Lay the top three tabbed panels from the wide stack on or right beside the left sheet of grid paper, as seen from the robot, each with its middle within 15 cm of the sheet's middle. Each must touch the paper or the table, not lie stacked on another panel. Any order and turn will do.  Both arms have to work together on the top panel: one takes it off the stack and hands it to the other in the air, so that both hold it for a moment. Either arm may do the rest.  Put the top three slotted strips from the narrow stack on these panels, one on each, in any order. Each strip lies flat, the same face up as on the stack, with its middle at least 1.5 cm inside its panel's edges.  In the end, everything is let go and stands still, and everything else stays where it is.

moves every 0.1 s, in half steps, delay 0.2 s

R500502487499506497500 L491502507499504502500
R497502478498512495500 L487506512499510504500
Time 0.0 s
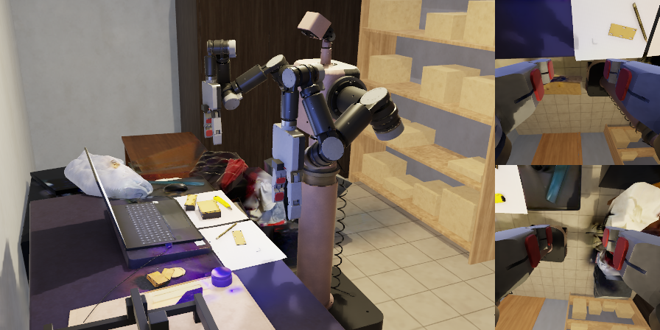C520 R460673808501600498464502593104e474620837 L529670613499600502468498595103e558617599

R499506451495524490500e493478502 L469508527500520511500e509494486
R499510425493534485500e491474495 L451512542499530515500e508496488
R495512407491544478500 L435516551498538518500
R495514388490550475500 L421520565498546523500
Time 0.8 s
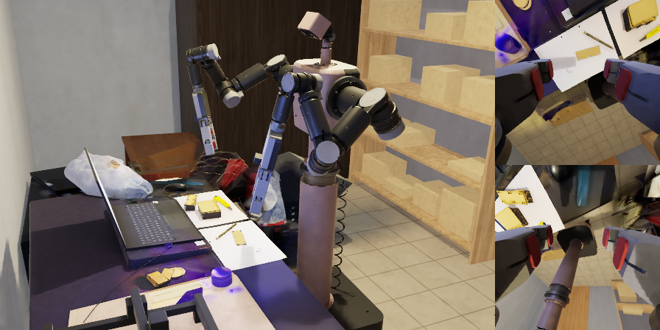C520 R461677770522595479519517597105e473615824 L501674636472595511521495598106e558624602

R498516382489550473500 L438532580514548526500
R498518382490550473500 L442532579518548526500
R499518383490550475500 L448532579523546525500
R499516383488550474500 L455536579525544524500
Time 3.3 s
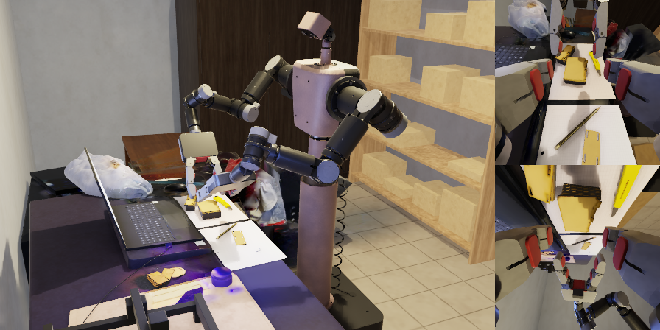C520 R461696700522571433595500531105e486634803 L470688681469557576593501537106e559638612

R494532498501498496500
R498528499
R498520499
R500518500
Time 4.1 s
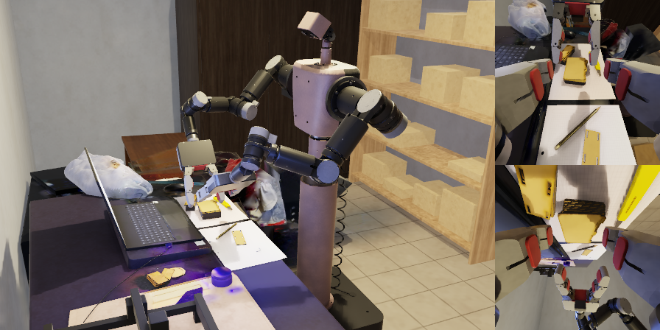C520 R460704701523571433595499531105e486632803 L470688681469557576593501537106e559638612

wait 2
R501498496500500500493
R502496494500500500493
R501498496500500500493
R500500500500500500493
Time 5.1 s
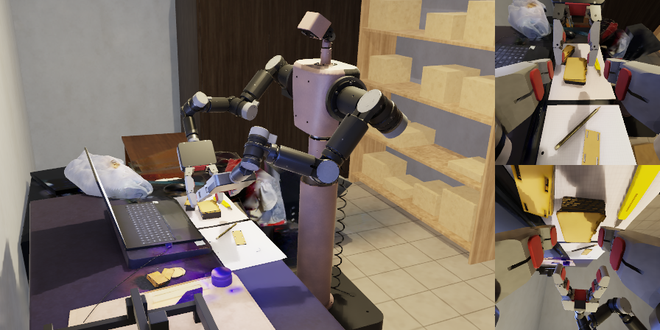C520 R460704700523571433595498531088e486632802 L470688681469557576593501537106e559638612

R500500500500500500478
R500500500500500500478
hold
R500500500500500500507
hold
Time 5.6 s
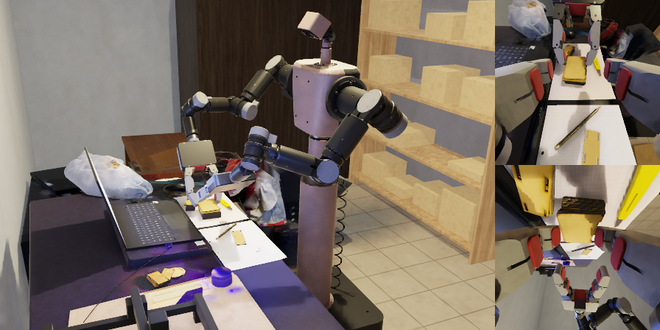C520 R460704700523571433595498531069e486632802 L470688681469557576593501537106e559638612

hold
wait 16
R500494500
R500488500
R500488500
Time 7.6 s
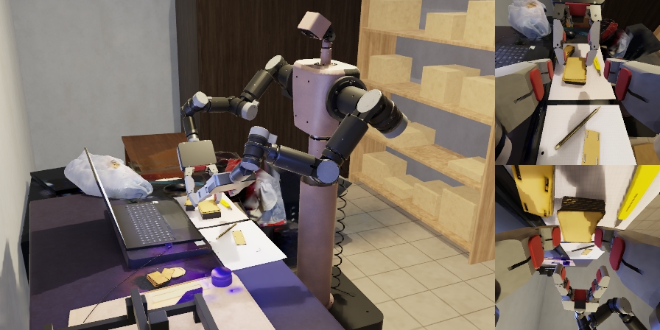C520 R460703699523570433595499531067e486632802 L470688681469557576593501537106e559638612

R500488500
R500492500
hold
hold
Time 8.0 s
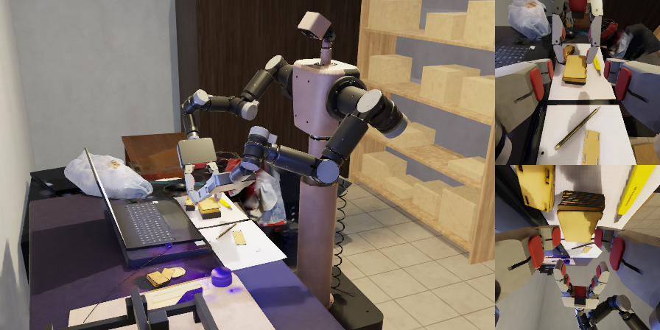C520 R460701699523570433595499531067e486632802 L470688681469557576593501537106e559638612

hold
R502494501 L499504504
R504490501 L497508508
R508480503500498500500 L496518518499500502500
R511474504500496500500 L493528525
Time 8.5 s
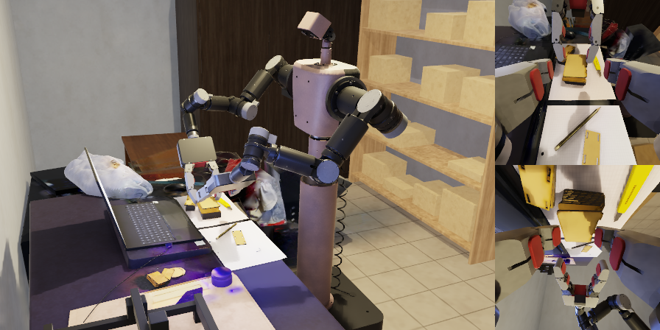C520 R460699699523570433595499531067e486632803 L469688682469557576593501537106e559639613

R508478503499496502500 L492536533497502501500
R504486501 L487538538497502503500
R502494501 L490530535
L492524529
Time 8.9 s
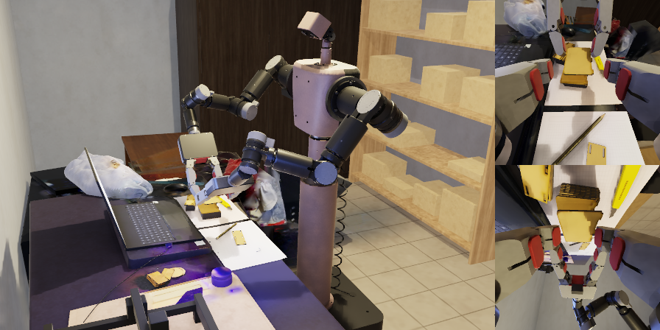C520 R462695700524570433594499534067e486632803 L467695688468557575593503537106e558641616

L493516521
L495510513
L497506508
L501502503
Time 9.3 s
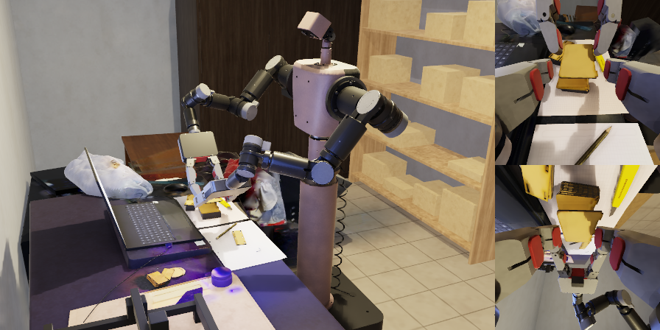C520 R462695700524570433594500534067e485632803 L465699693468557576593503536106e557642619

L502500501
hold
hold
hold
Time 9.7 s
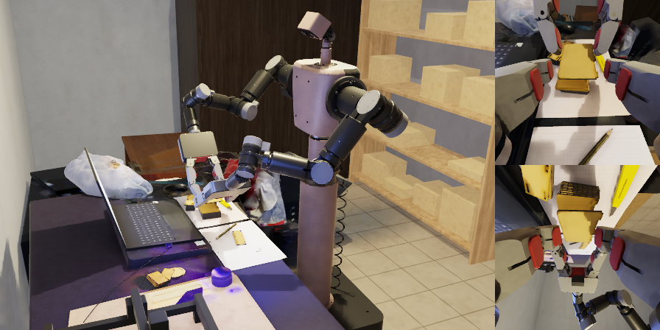C520 R462695700524570433594500534067e485632803 L465700693468557576593503536106e557642620

L500500500500500500472
L500498500500500500472
L500500500500500500485
L500500500500500500488
L500498500500500500507
hold
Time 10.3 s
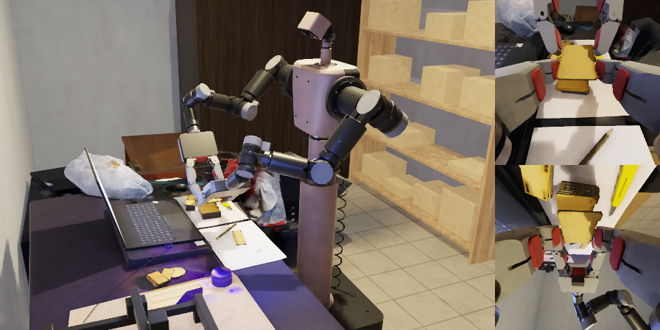C520 R462695700524570433594499534068e485632803 L465699694468557576593504536065e557642620

hold
hold
hold
hold
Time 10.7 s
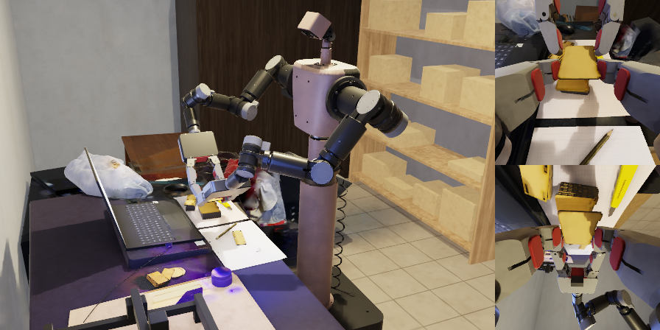C520 R463695700525571434594499534068e485632803 L465699694468557576593504536066e557642620

R500498500500500500522
R500498500500500500522
R500498500500500500506
hold
R494492511 L504496489
R488486521 L508492477
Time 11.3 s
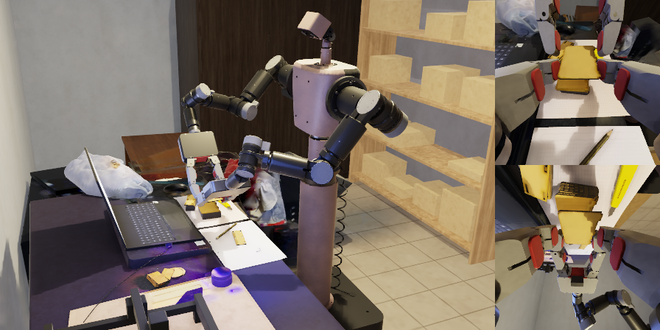C520 R463695700525571434594499534085e485633804 L465699694468557576593504536066e557642619

R469486538500510500469 L516484450
R452486551500522500471 L523478430500496500500
R440502549500540500500 L526486403494484498500
R431518543500554500500 L529494383491476495500
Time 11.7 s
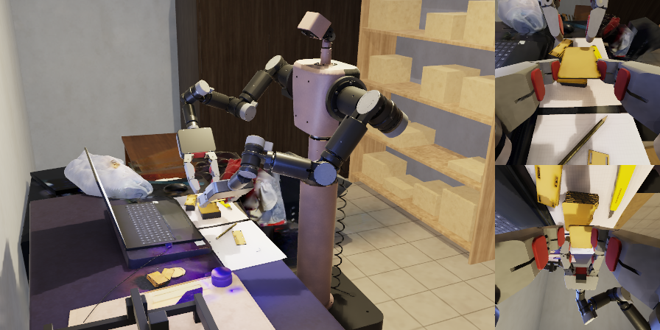C520 R456691708519571432597499526051e487637807 L469696684468558575593504537066e562643614

R447528534500544500500 L531504377490470492500
R461530526500534500500 L529508377488462492500
R480530514500518500500 L530510379487462493500
R499530502 L532510380488464492500
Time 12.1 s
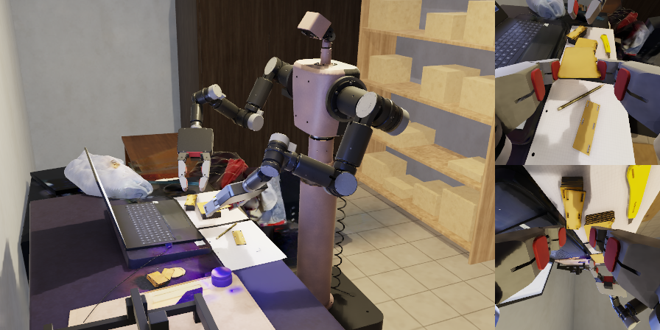C520 R443697716495571430600499491052e495650813 L475696658455565562582502558066e576648605

R502516501 L533510378488462492500
L530506381487462493500
L528512393488466492500
L523512406490470492500
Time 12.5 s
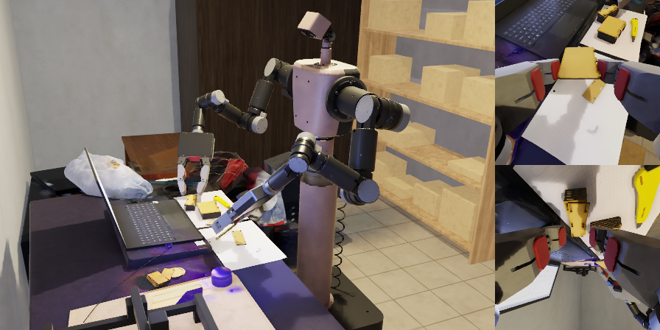C520 R443700716494571430599498490053e498653813 L481697632444572541561503579066e590651601

L516516431493478495500
L511520451495486496500
L508530471497492497500
L504538484
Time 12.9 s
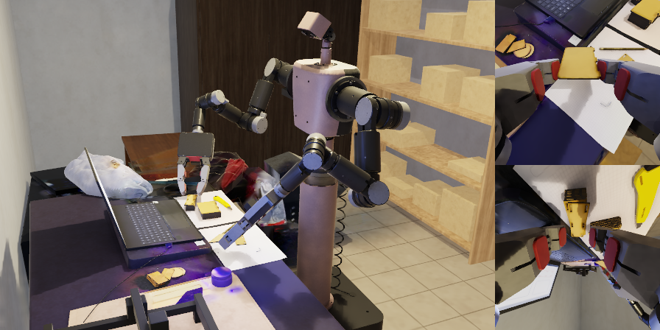C520 R443700716494571430599498490056e498653813 L485701616442577526547505588066e595652601

L504536495e509520522
L503530499e505518521
L499516502
L500504500
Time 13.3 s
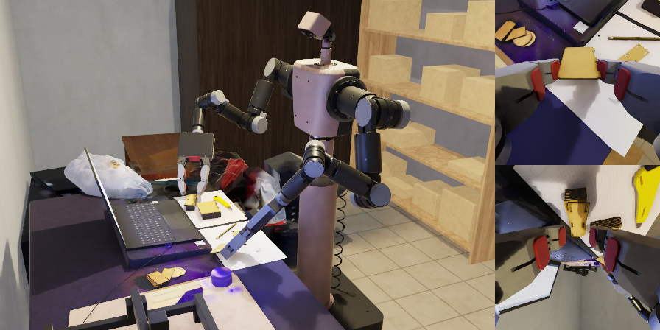C520 R443700716494571429599499490057e498653813 L486708613442577525546506589066e597655603

hold
hold
hold
hold
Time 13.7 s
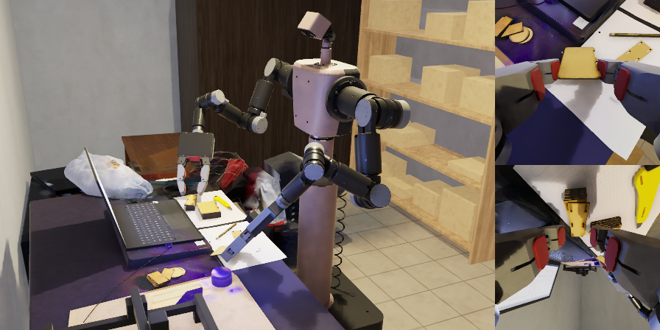C520 R443700716494571429599499490056e498653813 L486709613442577525546506589066e597655604

hold
R500500500500500500505
hold
hold
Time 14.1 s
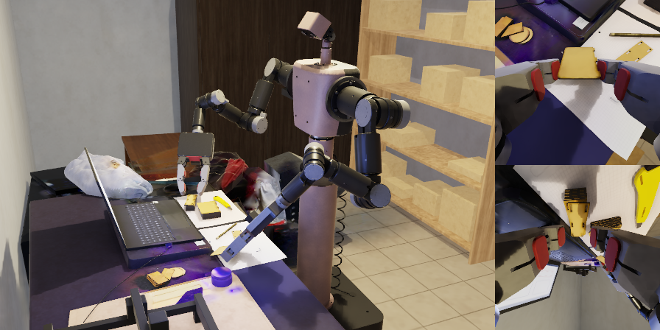C520 R443700716494571429599499490054e498653813 L486709613442577525546506589066e597655604

hold
hold
hold
hold
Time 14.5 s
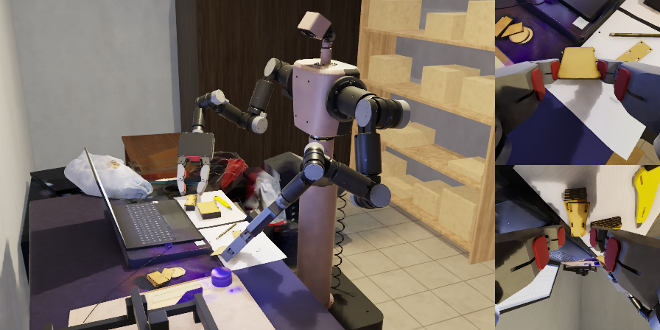C520 R443700716494571429599499490053e498653813 L486709613442577525546506589066e597655604

hold
hold
hold
hold
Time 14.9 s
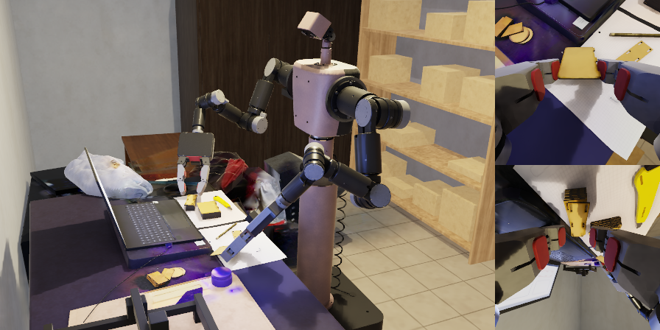C520 R443700716494571429599499490052e498653813 L486709613442577525546506589066e597655604

hold
hold
hold
hold
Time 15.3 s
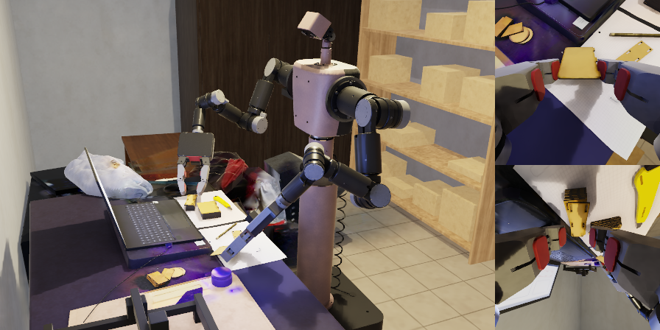C520 R443700716494571429599499490054e498653813 L486709613442577525546506589066e597655604

hold
hold
hold
hold
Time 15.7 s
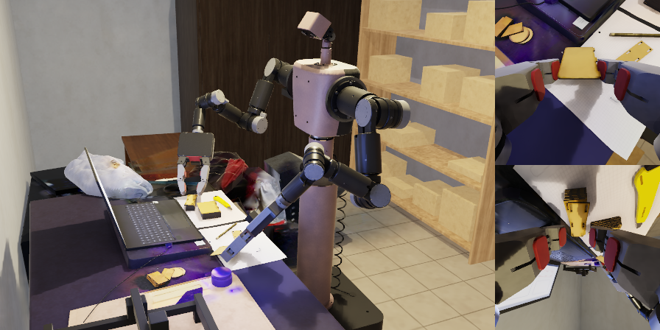C520 R443700716494571429599499490057e498653813 L486709613442577525546506589066e597655604

hold
hold
hold
hold
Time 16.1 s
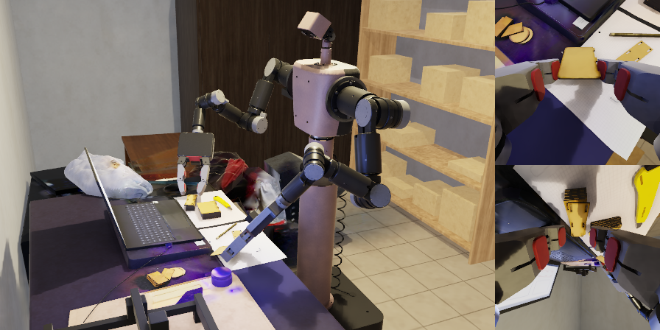C520 R443700716494571429599499490057e498653813 L486709613442577525546506589066e597655604

hold
hold
hold
hold
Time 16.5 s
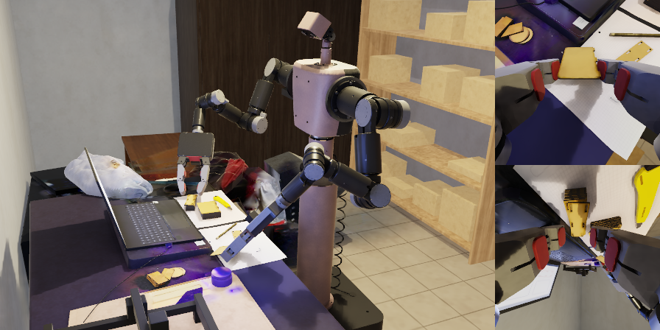C520 R443700716494571429599499490056e498653813 L486709613442577525546506589066e597655604

hold
hold
hold
hold
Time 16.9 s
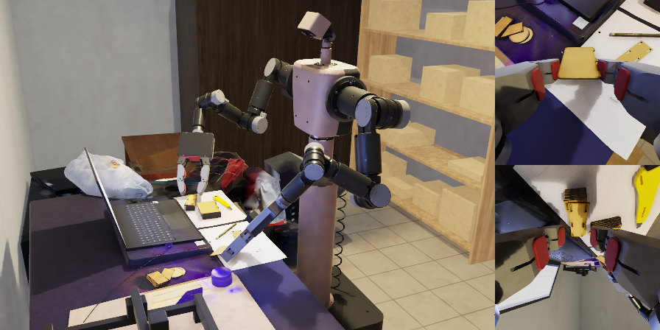C520 R443700716494571429599499490054e498653813 L486709613442577525546506589066e597655604

hold
hold
hold
hold
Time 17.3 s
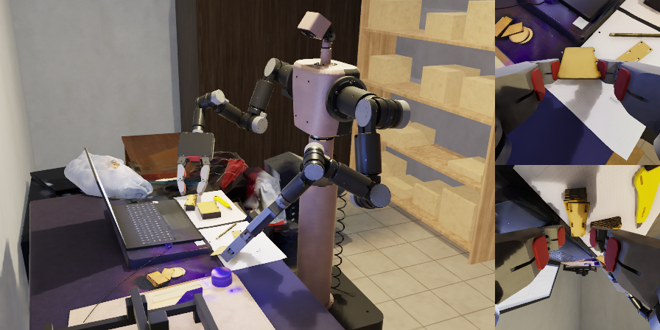C520 R443700716494571429599499490053e498653813 L486709613442577525546506589066e597655604

hold
hold
hold
hold
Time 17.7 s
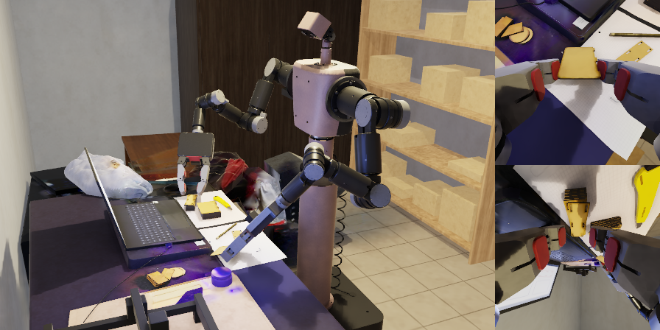C520 R443700716494571429599499490053e498653813 L486709613442577525546506589066e597655604

hold
hold
hold
hold
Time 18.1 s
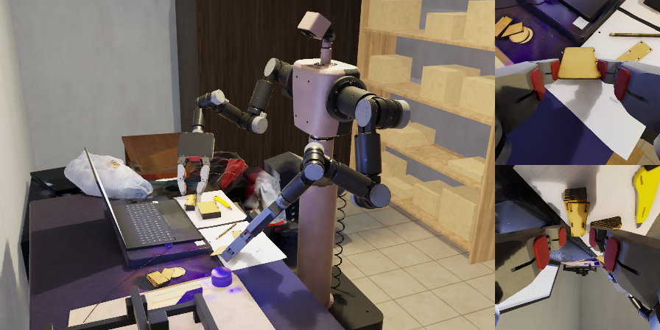C520 R443700716494571429599499490055e498653813 L486709613442577525546506589066e597655604

hold
hold
hold
hold
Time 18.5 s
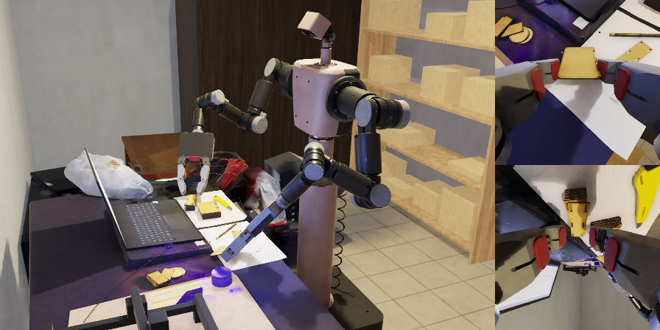C520 R443700716494571429599499490057e498653813 L486709613442577525546506589066e597655604

hold
hold
hold
hold
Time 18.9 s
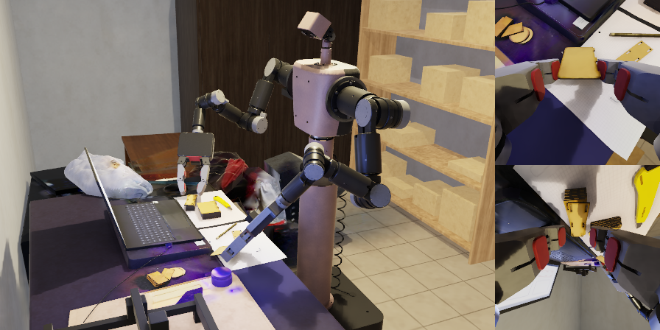C520 R443700716494571429599499490056e498653813 L486709613442577525546506589066e597655604

hold
hold
hold
hold
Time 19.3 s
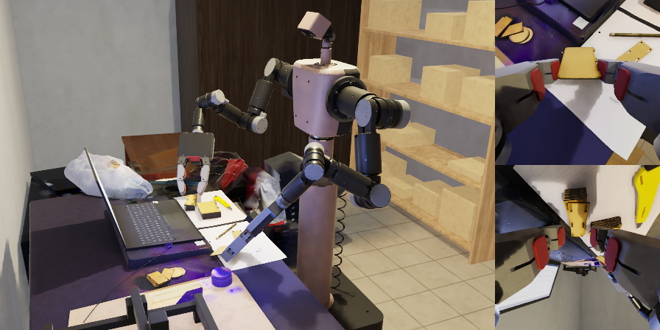C520 R443700716494571429599499490055e498653813 L486709613442577525546506589066e597655604

hold
hold
hold
hold
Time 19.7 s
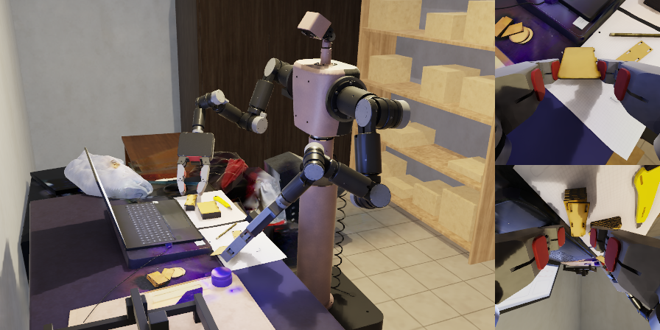C520 R443700716494571429599499490054e498653813 L486709613442577525546506589066e597655604

hold
hold
hold
hold
